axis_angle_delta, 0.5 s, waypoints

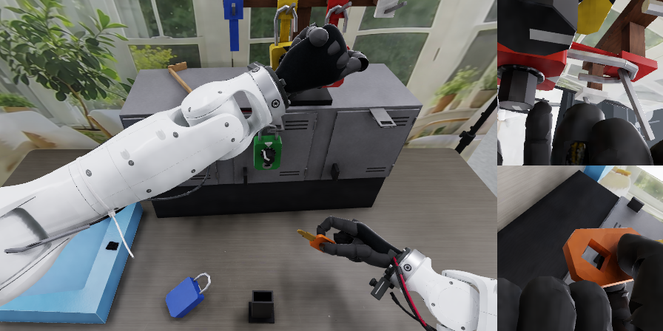R 409 -159 170, -10 99 -8, -98 -8 17, 4, tips -24 -146 194, -15 -148 186, -16 -120 109, -5 -119 103, 9 -115 89. L 569 -160 478, 83 -35 -44, 7 -71 70, 31, tips -36 153 178, -21 182 176, -9 140 101, 4 137 77, 16 137 66. Camera 78 -9 697, 73 0 -69, 0 -100 0

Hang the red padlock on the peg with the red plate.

right position: 0.0 0.0 0.0; gripper: 0.0; thumb: -0.1 0.0 0.0; index: 0.0 -0.1 0.0; ring: 0.0 0.0 0.0; little: 0.0 0.0 0.0
left position: -0.1 0.1 0.0; rotation: 0.08 -0.70 0.71 7.5; gripper: 3.4; thumb: 0.1 0.0 0.0; index: 0.0 -0.1 0.0; little: 0.0 0.0 0.0
